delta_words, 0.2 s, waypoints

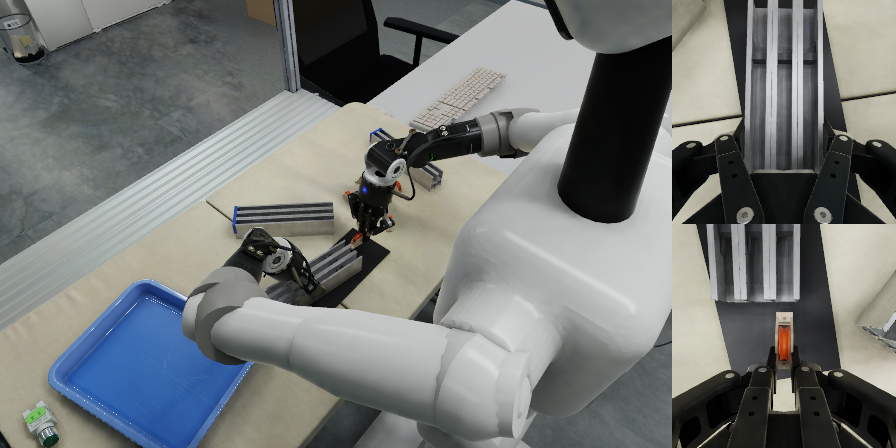R 61 835 707, -16 98 -13, -63 0 78, 14. L -59 841 584, 35 89 28, 64 0 -77, 64. Camera 881, 0 75 66, 100 0 0

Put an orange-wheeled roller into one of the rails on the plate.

R left 3 up 2 cw 2 close 14 L up 1 tipaway 0 close 41
